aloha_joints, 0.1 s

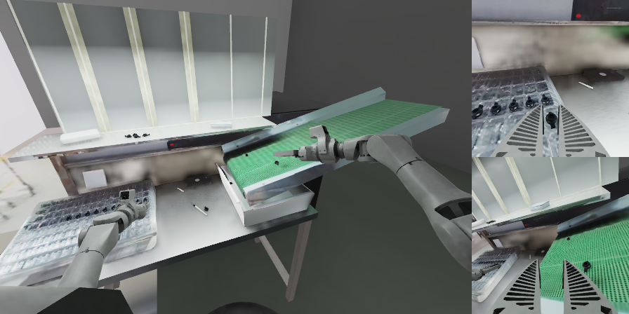R joints -43 -34 -17 -71 38 -45 41, 517 -152 328, 63 69 -37, 61 -73 -32, 44. L joints 69 15 -16 -63 -4 18 -12, 483 489 80, 88 14 -45, 16 -99 0, 27. Base. Camera -238 28 695, 89 2 -45, 1 -100 -1
[1.201, 0.265, -0.278, -1.097, -0.073, 0.323, -0.215, 0.23, -0.754, -0.596, -0.294, -1.237, 0.666, -0.791, 0.720, 0.36, 0.000, 0.000, 0.000]

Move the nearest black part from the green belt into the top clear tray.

[1.215, 0.266, -0.279, -1.202, -0.073, 0.437, -0.213, 0.22, -0.754, -0.596, -0.294, -1.237, 0.666, -0.791, 0.720, 0.37, 0.000, 0.000, 0.000]
